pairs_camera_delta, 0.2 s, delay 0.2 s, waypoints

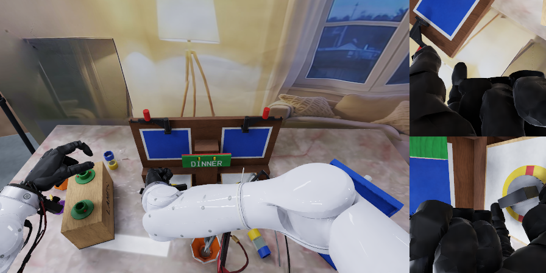R -110 168 733, 41 42 81, 56 58 -59, 48, tips -26 -121 183, -21 -182 187, -18 -134 104, -4 -136 98, 14 -135 95. L -303 57 586, 92 -28 26, -38 -65 66, 23, tips 11 137 194, 11 171 182, 1 131 108, 14 131 99, 30 132 94. Camera 723, 0 -71 -70

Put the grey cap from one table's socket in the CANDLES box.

R: position x=+2 y=+2 z=+5 grip=-1 thumb thumb_x=+0 thumb_y=+0 thumb_z=+0 index index_x=+0 index_y=+0 index_z=+0 | L: position x=+0 y=+1 z=+0 rotation rx=+0.0 ry=+0.0 rz=+0.0 grip=+2 thumb thumb_x=+1 thumb_y=+1 thumb_z=+0 index index_x=+1 index_y=-1 index_z=-1
